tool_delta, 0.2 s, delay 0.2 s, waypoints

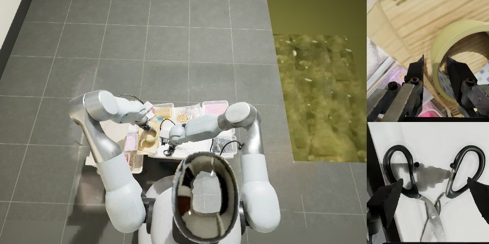R -67 1258 309, -17 98 4, 22 0 98, 72. L -219 1182 391, 0 100 0, 75 0 -66, 26. Camera 1288, 1 94 35, 100 -1 0

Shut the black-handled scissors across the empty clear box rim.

R496498517500500500501 L499499450500500500501
